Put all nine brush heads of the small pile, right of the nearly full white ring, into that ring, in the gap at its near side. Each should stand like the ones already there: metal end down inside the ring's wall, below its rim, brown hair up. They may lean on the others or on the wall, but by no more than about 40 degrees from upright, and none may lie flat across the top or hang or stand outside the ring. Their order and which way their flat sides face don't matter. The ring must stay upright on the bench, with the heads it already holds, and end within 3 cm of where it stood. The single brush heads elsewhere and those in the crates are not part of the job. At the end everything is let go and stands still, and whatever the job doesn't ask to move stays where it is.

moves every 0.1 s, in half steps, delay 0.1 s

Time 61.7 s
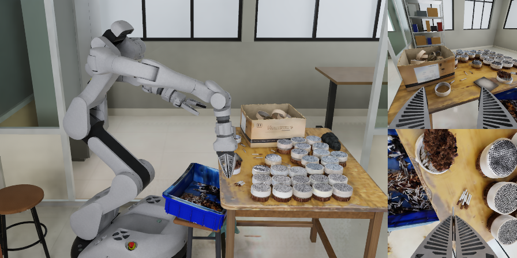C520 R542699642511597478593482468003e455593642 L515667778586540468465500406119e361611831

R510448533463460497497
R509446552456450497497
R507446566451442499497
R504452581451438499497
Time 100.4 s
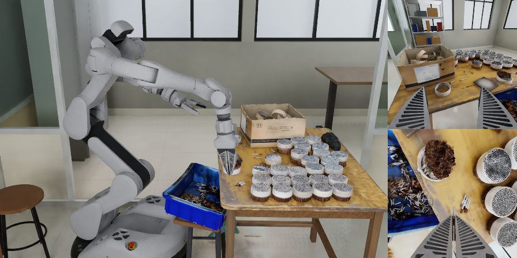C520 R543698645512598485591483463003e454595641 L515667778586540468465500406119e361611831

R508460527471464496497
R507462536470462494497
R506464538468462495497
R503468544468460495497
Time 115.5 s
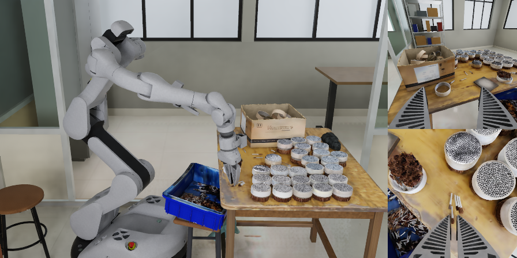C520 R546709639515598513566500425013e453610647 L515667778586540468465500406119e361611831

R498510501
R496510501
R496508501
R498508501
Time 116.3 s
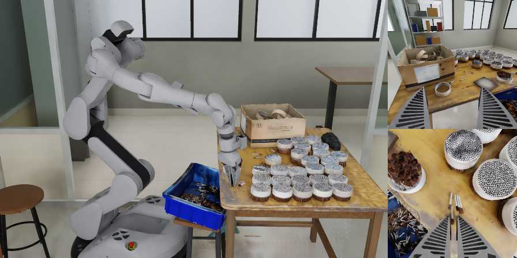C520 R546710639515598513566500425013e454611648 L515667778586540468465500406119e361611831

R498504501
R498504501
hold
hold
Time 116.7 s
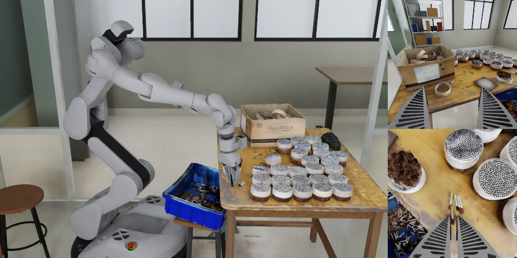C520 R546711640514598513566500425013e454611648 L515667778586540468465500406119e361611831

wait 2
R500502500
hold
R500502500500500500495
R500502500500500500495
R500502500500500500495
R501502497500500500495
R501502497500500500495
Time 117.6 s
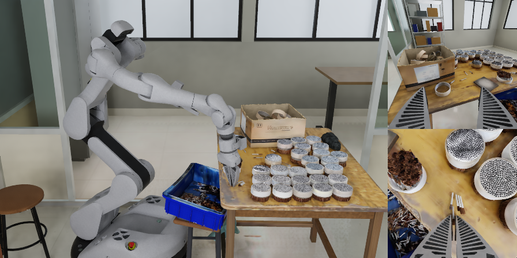C520 R546711640514598513566501425005e454611648 L515667778586540468465500406119e361611831

hold
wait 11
R499498498
R499496498
R499490498
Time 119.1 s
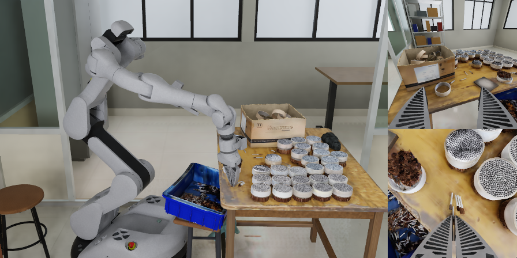C520 R546711640514598513567501425003e454611648 L515667778586540468465500406119e361611831

R499486498
R501476497496496501497
R502470499492492503497
R505462502486480503497
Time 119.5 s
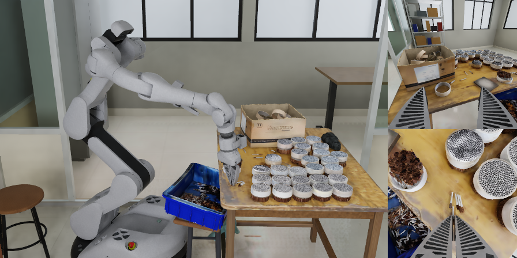C520 R546708639513599511569499427003e454609648 L515667778586540468465500406119e361611831

R508458505481472505497
R512450515478464504497
R513444525475460503497
R508448529475460503497
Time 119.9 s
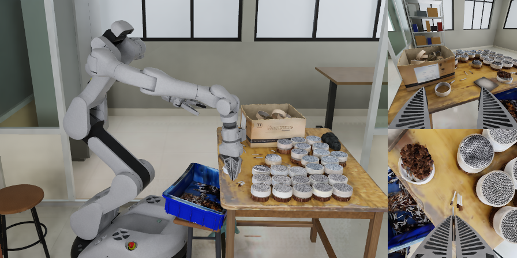C520 R546700640508600497584492446003e456603648 L515667778586540468465500406119e361611831

R507452531477462502497
R504458535477464502497
R503462537477464500497e509446495
R502468540478464498497e507444495
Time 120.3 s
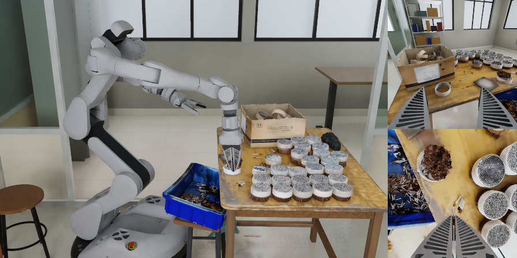C520 R547694645508598484594487469003e457597647 L515667778586540468465500406119e361611831

R505464543480464497497
R501470544478464498497
R501474542475464496497
R498478548475464494497
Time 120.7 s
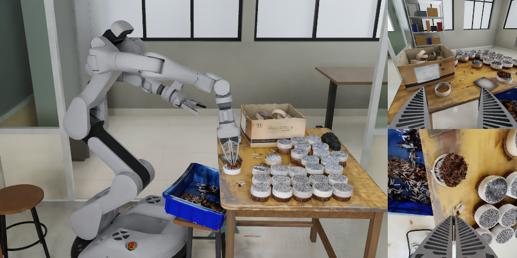C520 R546689654516594469599483500003e459588647 L515667778586540468465500406119e361611831

R496478548475464494497
R495482549475464494497
R497482550475464494497e516458526
R496486548476466494497e517460530
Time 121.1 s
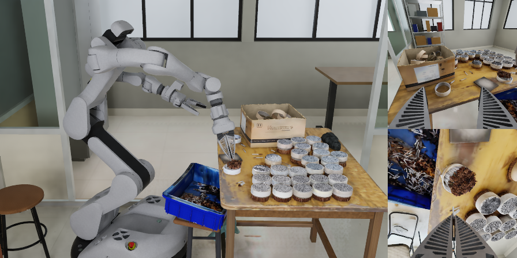C520 R546687662527587460595482524003e461583649 L515667778586540468465500406119e361611831

R496484546478468493497
R495488538478472493497
R494492536481474494497
R495494534483476494497
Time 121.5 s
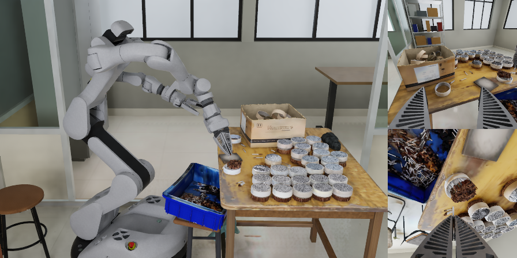C520 R544686671539579454587484547003e464578655 L515667778586540468465500406119e361611831

R496496529483478495497
R494498525483482495497
R496500525485482495497
R496504523487482494497
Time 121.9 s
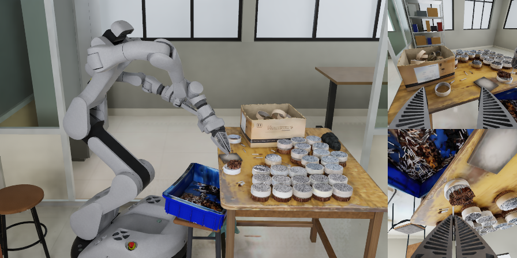C520 R543686676549573451579488561003e466577661 L515667778586540468465500406119e361611831

R497504520487484494497
R498506518488486496497
R496510518488486496497
R497512514488486496497
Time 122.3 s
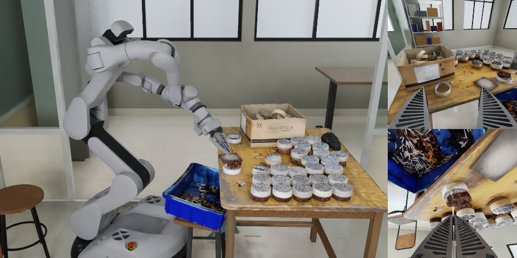C520 R543687680557566451571491570003e468577667 L515667778586540468465500406119e361611831

R496512512488486496497
R498512511488486496497
R496512512489488498497
R498512511490488497497e502520512
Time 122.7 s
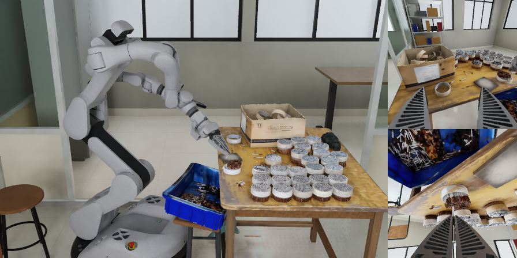C520 R543690682563560451564496577003e469580672 L515667778586540468465500406119e361611831

R501510508490488495497e501524508
R496512500490492497497
R497512503490492497497
R500508504490490495497
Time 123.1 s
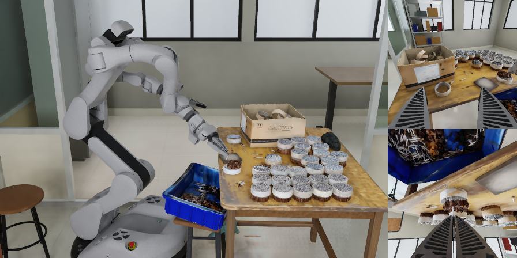C520 R543692683568555452557500582003e470583675 L515667778586540468465500406119e361611831

R498508507490490495497
R498508507490490495497
R500508506488490496497e500524511
R500508506490490497497e498524507
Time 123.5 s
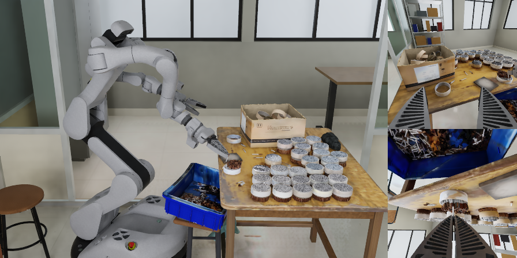C520 R543693685575548454549506587003e470587680 L515667778586540468465500406119e361611831

R495514498490492497497
R498510501492494496497
R499510509495496498497
R500504504e498512494
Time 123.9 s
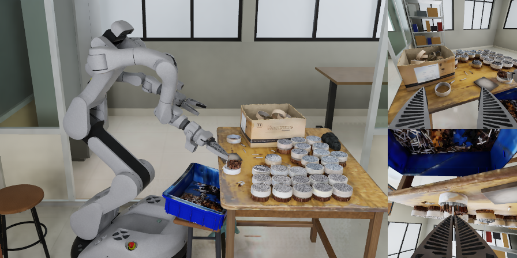C520 R543696685577545455546510588003e470590682 L515667778586540468465500406119e361611831

Re498506488
R497502491
hold
hold
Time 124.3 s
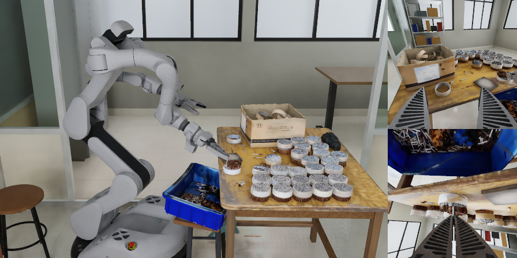C520 R543696685578544455545511589003e470591681 L515667778586540468465500406119e361611831

hold
hold
hold
hold
hold
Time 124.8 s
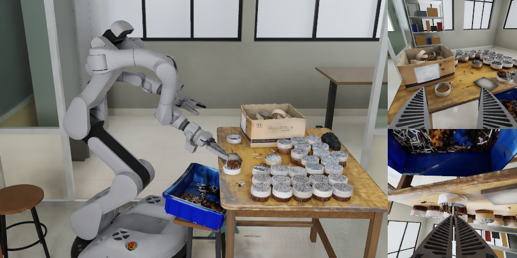C520 R543696685577544455545511588003e470592681 L515667778586540468465500406119e361611831

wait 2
R499508503500500500509
R499516503
R496522501
R495524498
R496522500e495524487
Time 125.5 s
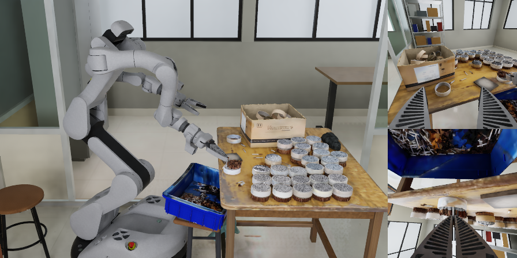C520 R542699685577545455546511588003e470594681 L515667778586540468465500406119e361611831

R496518501e494522485
R495512493
R499506498
R502502499500498500514
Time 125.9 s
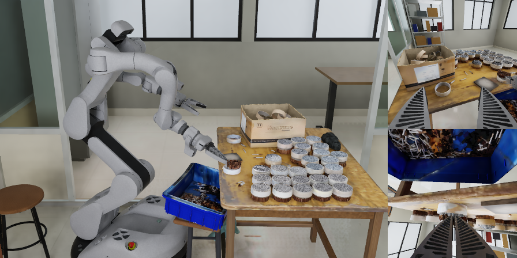C520 R541702685577545455546510588003e469598680 L515667778586540468465500406119e361611831

R500500500500498500506
hold
hold
hold
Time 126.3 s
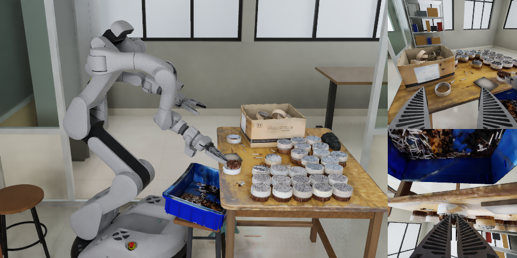C520 R541702685577545455546510588009e469598680 L515667778586540468465500406119e361611831

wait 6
R497498503
R493496505501500502500
R486488507500500506500
R481478511502502510500
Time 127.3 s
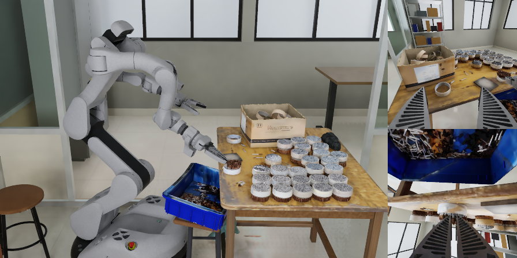C520 R540701686577546456545511589009e469596679 L515667778586540468465500406119e361611831

R477462508500502517500
R478450504499502522500
R494446485510522511490
R509450467521544499490
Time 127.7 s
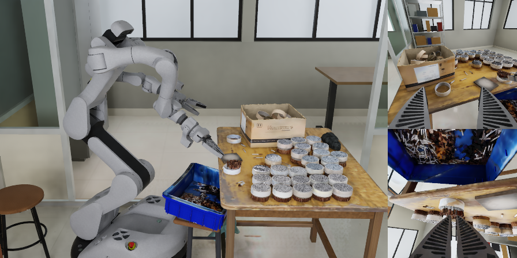C520 R536694689571555455545513588005e470586676 L515667778586540468465500406119e361611831

R522468445530556493500
R530480431535560491500
R532494418539564490500e487514454
R534504413543566489500e486520456
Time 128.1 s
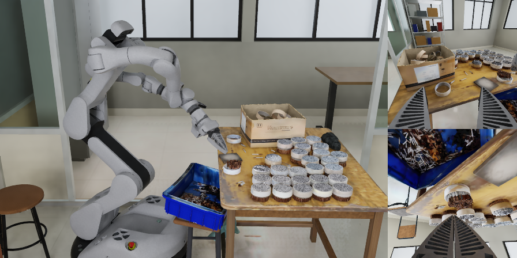C520 R541688679554563445575494566000e468586667 L515667778586540468465500406119e361611831

R544504416546566485500
R539514409548568487500
R533528405551568488500
R529536406553566489500
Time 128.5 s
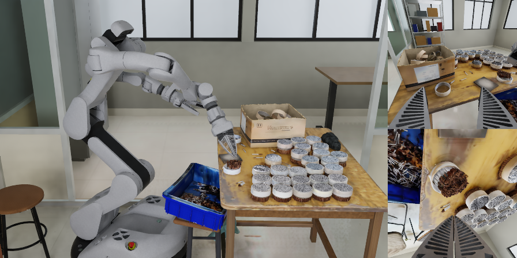C520 R552687663537577448593469521000e464593658 L515667778586540468465500406119e361611831

R523548411556564490500
R521556418556562490500
R514570433557560492500
R507578449555556493500
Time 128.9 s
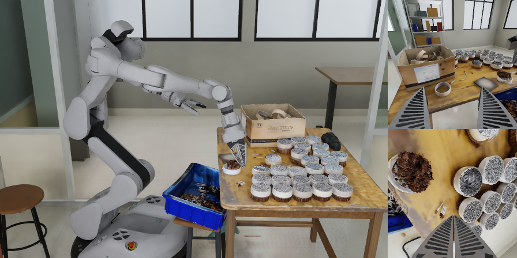C520 R560694645526592471584463461000e459605653 L515667778586540468465500406119e361611831

R497578469537536497500
R491574482520518501500
R495546504509506501500
R497520510
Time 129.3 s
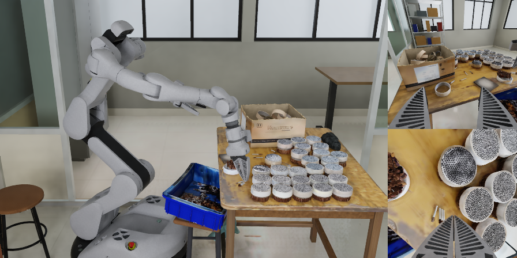C520 R560705640524595482575470441000e457612655 L515667778586540468465500406119e361611831

R497506510
R497504510
R496504508
R498504505
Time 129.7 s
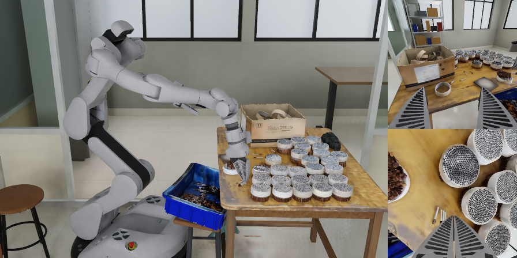C520 R560707641524596483575470441000e457613656 L515667778586540468465500406119e361611831

hold
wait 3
R499506498
R499514498
R500516500
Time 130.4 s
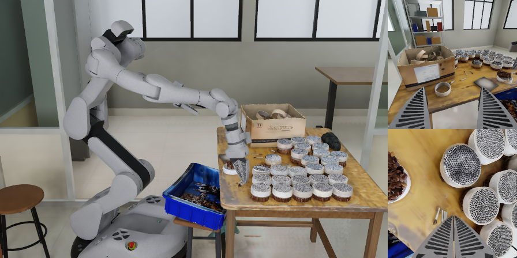C520 R559708641524596483575471440000e457614656 L515667778586540468465500406119e361611831

R501512504
R501506504
R503504503
R500502504503500501500
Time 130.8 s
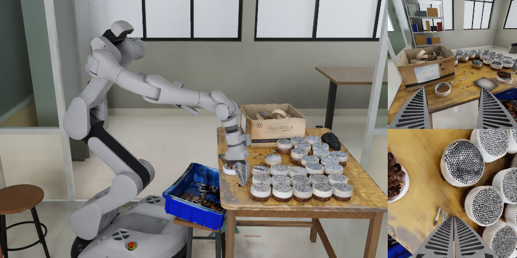C520 R559710640523596483575471440000e457615657 L515667778586540468465500406119e361611831

R495502508
R490500512504500505500
R484500514505502507500
R481498513505502507500
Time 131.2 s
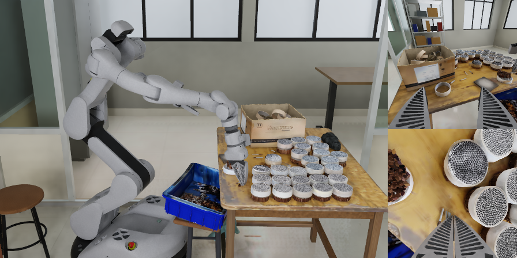C520 R557710642521597485575474439000e457615658 L515667778586540468465500406119e361611831

R481498513505502507500
R481498511505502507500
R481498511505502507500
R478498510504502505500
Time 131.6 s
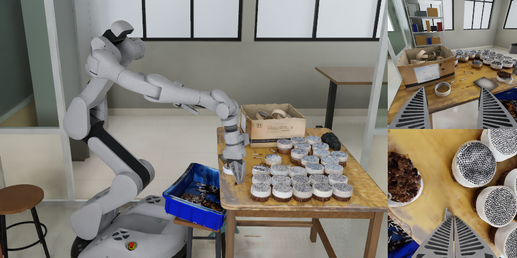C520 R553711646516598489575481437000e458614658 L515667778586540468465500406119e361611831

R478498510504504505500
R479498512505504507500
R480498516507502506500
R490498508
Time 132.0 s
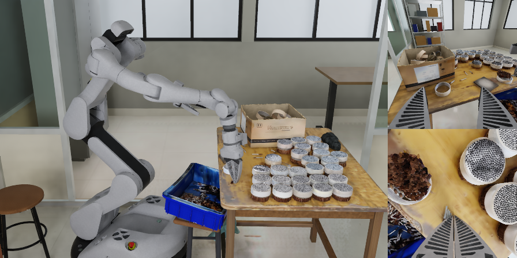C520 R549711648512599492574485435000e458613657 L515667778586540468465500406119e361611831

R496498500
R499488498
R503478497
R489476487515502499500
